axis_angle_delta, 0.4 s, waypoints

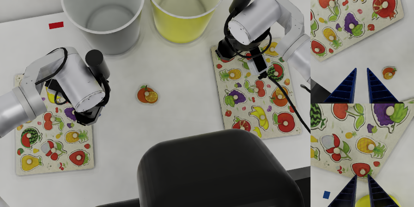R 436 -254 41, 0 0 -100, -36 93 0, 25. L 333 136 96, -1 0 -100, 83 -55 -1, 24. Camera 104 31 1112, 21 -4 -98, -20 -98 0

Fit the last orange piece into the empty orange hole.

right position: -1.9 -1.5 2.9; rotation: 0.63 -0.37 -0.68 0.2; gripper: 2.5
left position: 2.6 -9.2 -2.6; rotation: 0.02 -0.02 1.00 17.6; gripper: 2.5
